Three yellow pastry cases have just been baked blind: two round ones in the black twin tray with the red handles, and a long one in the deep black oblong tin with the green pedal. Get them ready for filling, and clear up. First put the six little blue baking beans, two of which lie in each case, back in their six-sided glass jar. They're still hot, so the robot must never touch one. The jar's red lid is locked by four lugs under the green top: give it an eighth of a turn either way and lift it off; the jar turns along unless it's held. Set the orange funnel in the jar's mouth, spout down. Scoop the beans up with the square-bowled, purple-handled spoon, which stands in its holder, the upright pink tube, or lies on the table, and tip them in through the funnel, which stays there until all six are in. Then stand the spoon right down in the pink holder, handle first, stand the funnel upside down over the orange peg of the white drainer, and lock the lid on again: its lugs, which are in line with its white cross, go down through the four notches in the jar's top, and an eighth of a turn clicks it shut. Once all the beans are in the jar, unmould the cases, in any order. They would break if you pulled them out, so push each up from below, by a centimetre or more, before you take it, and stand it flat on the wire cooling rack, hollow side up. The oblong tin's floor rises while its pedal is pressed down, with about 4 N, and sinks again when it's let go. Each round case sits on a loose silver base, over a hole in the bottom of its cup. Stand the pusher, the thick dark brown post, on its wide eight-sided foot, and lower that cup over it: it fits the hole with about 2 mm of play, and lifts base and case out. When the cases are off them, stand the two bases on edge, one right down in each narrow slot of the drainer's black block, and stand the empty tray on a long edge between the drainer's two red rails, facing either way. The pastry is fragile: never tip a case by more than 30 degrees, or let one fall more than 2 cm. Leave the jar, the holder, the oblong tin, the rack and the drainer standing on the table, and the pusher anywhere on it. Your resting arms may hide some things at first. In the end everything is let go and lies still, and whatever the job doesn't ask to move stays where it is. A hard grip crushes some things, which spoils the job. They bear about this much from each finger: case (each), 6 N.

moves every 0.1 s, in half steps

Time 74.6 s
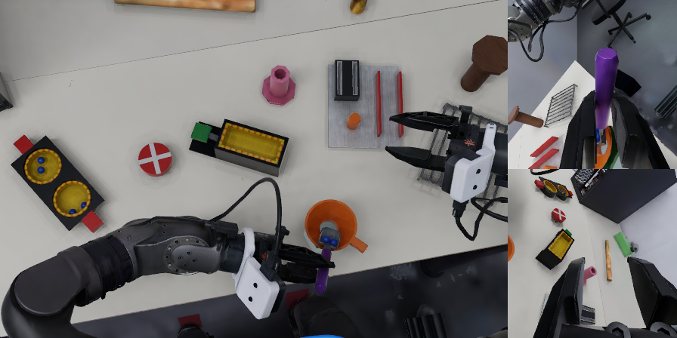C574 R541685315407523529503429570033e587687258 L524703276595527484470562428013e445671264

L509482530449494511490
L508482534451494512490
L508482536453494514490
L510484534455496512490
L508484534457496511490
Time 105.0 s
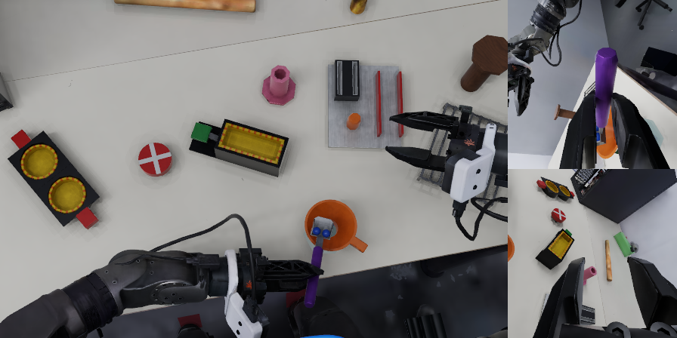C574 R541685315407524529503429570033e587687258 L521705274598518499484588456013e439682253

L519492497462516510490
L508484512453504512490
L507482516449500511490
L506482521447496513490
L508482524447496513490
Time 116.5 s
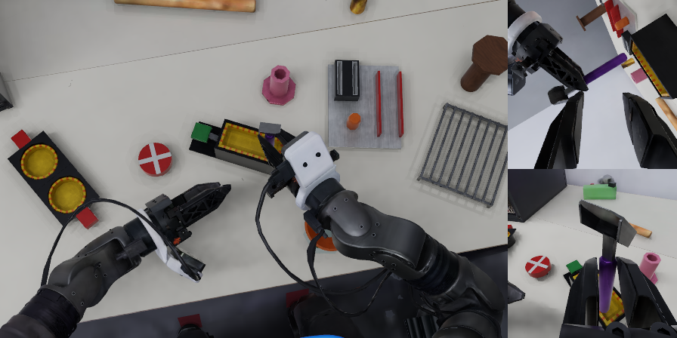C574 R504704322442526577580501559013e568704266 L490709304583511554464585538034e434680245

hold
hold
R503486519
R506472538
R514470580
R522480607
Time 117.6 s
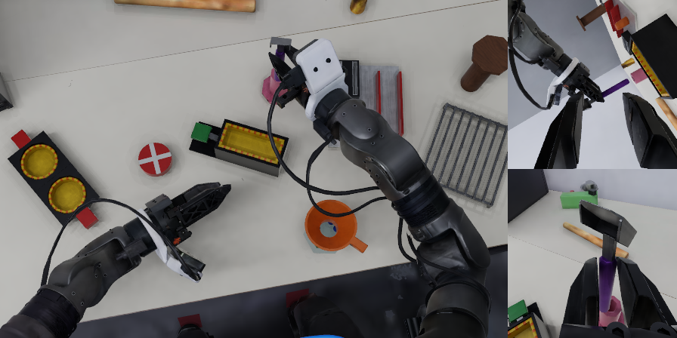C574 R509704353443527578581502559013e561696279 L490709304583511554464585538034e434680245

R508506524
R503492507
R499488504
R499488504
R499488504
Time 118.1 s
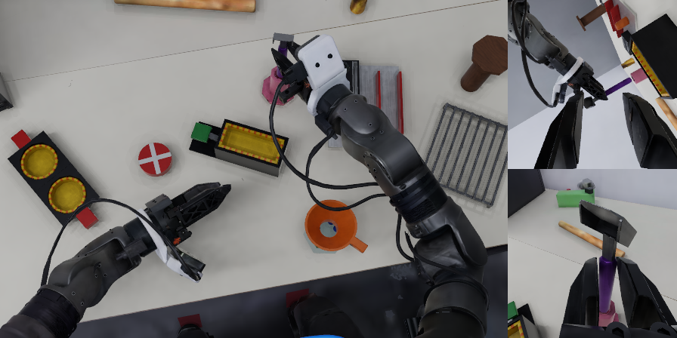C574 R509705354443526578581502558013e561695279 L490709304583511554464585538034e434680245

R499490504
R502494502
R502496502
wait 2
R502508500
R502516500
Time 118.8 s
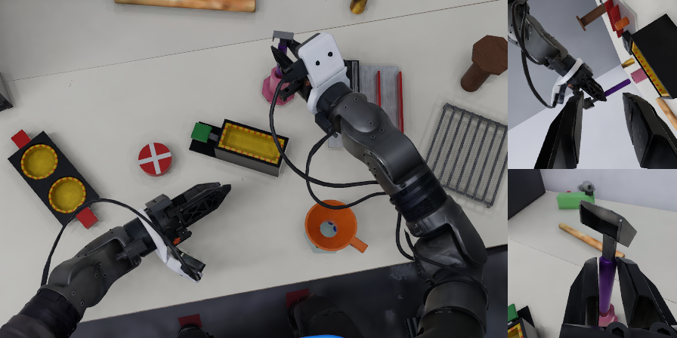C574 R510704355443525578581501558013e560695279 L490709304583511554464585538034e434680245

R500524500
R498534500
R496536497
R498536498
R498536498
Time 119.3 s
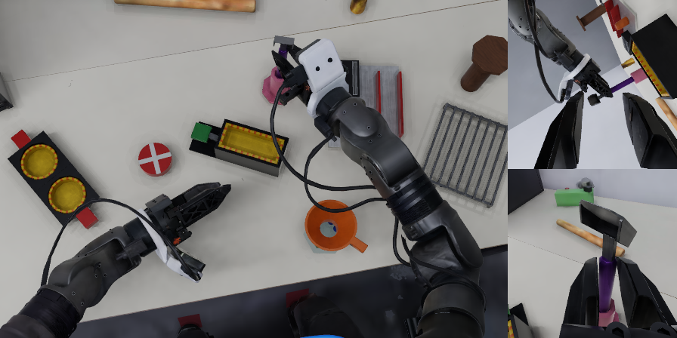C574 R510709355443525579581502558013e559697278 L490709304583511554464585538034e434680245

R498536498
R498536498
R497536495
R497526495
R497524495
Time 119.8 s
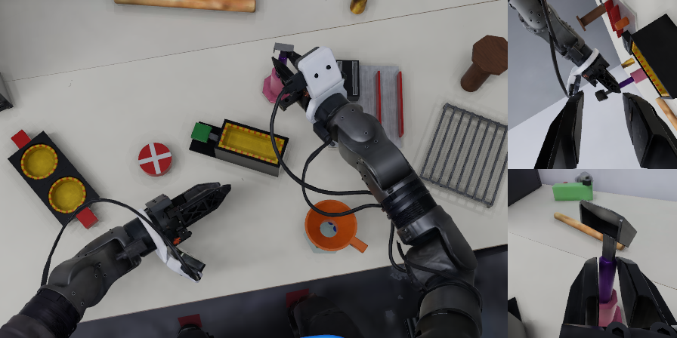C574 R510714355444525579582502558013e558699277 L490709304583511554464585538034e434680245

R497524495
R497526495
R497526495
R497526495
R497528495
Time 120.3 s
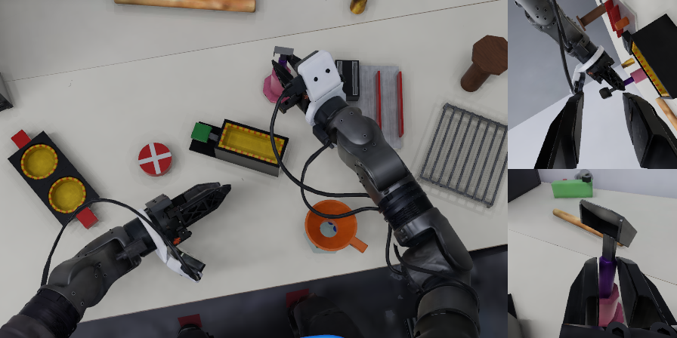C574 R510718356444525579582502558013e557699277 L490709304583511554464585538034e434680245

R495522493
R495518493
R495512493
R495510495
R495510495
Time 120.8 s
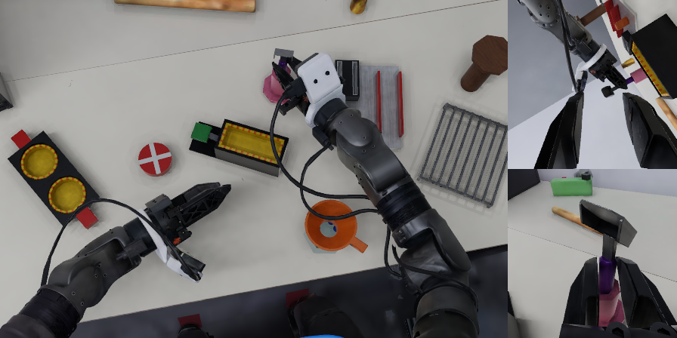C574 R510719356444525579582502558013e557700277 L490709304583511554464585538034e434680245

R495510495
R497506495
R497504495
R498504498
hold
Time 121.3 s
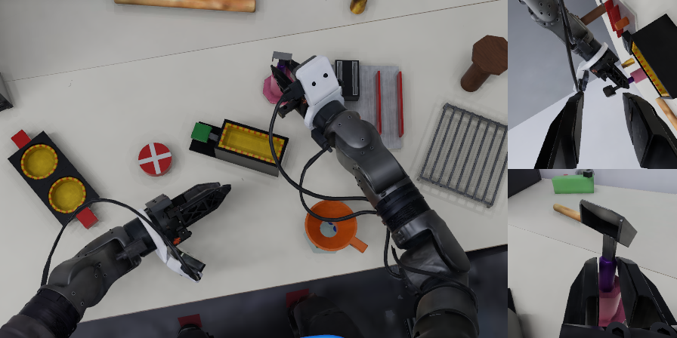C574 R510720355443525578581501558013e557700277 L490709304583511554464585538034e434680245

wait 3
R500500500500500500522
R500500500500500500522
R500498500500500500518
hold
hold
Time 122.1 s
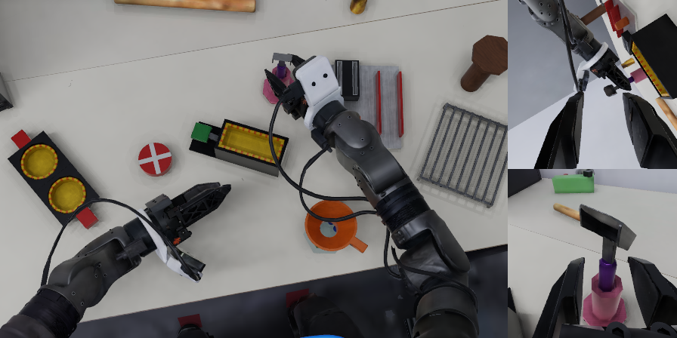C574 R509720355443526578581502558034e557700276 L490709304583511554464585538034e434680244

hold
hold
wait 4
R513494484 L514502492484498499490
R526486468 L525506482470496499490
R532474457 L547506466446494497494
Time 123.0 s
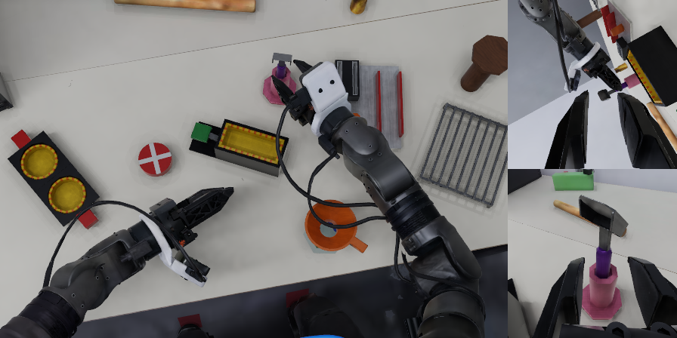C574 R513720351444527578581500558034e561701274 L492711303582518555463589527025e434679244

R526462456 L560506458434492494500
R513470472 L570508449424492493500
R504484487 L570510447420490492500
R502496498 L571510445418490494500
R506500501 L571510445418490494500
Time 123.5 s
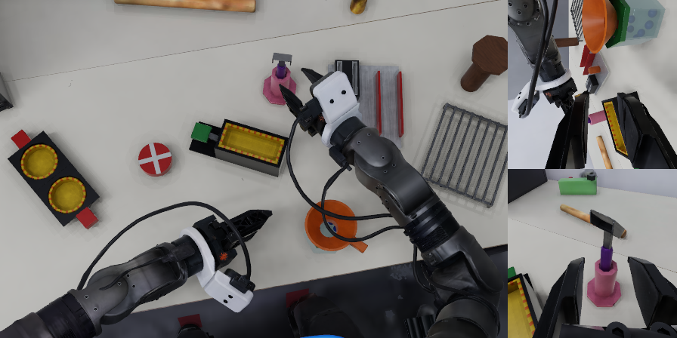C574 R514715347442525578580501560034e566701271 L505712293579543544466590474025e435678246

R506502501 L569510443418490494500
R506502501 L565512444419490496500
R506502501 L553512450432492496500e528532535
L541510461443492498500e527530529
L522504478467496500500
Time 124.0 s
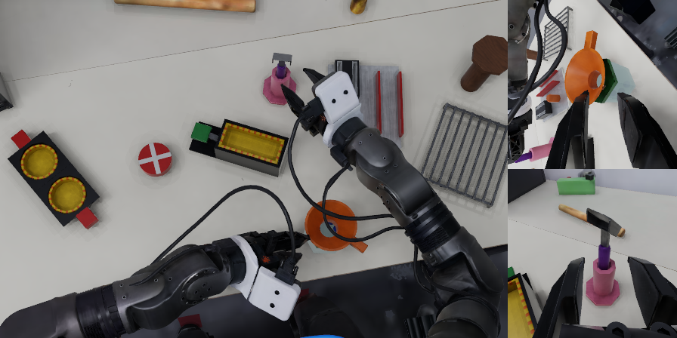C574 R515715347443526578581501559034e566701271 L517715285578558525472567431025e439684253

L510500488486498502500
L503500494
L505498495
L505498495
L505498495
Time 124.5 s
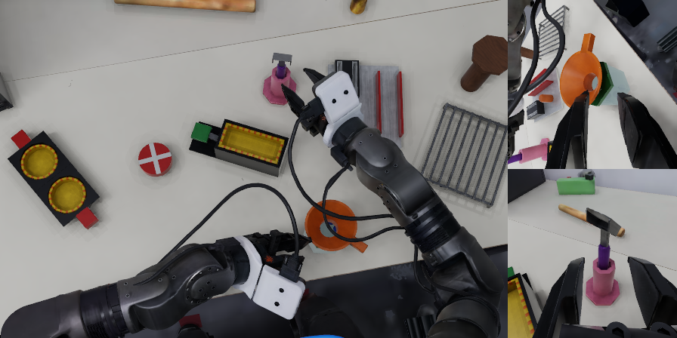C574 R515715347443526578581501559034e567701271 L517715284577559523472564428025e440684254

L505498495
L503498496
hold
hold
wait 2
L511510504
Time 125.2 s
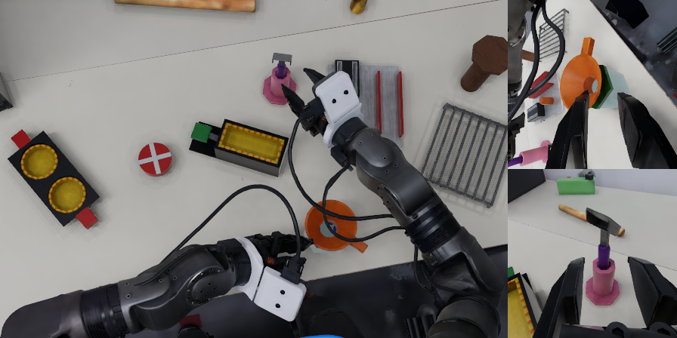C574 R515715347443526578581501559034e567701271 L518715284577559522472564429025e441685255

L523518508500502500500
L528526513
L524526516
L524526514
L522524512
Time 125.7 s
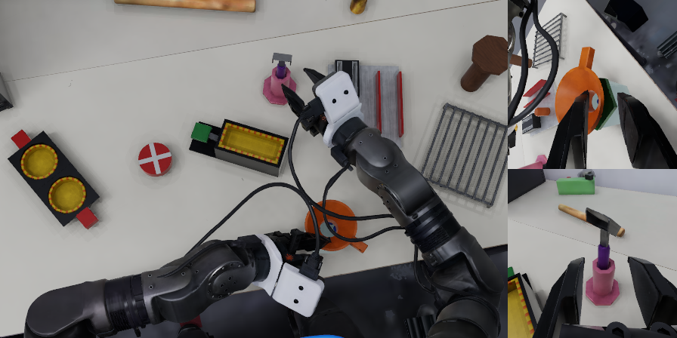C574 R515715347443526578581501559034e567701271 L525719285578559521471564429025e446688259

L512518510
L503510509
L499504506
hold
hold
hold
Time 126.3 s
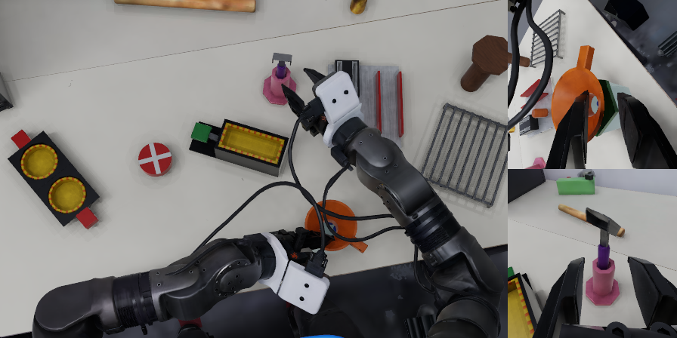C574 R515715347443526578581501559034e567701271 L526720286578559521471564429025e447689260

L500500502500500498476
L500500500500500498476
L500500500500500498489
hold
hold
